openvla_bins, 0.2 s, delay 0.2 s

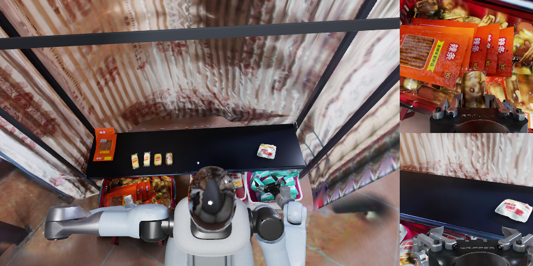R 357 254 1287, -25 -36 90, 95 -27 16, 103. L -385 476 1430, -11 23 97, 93 -32 18, 41. Camera 1424, -2 -52 -86

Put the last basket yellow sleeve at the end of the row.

128 128 128 128 128 128 255 139 97 117 128 132 135 84
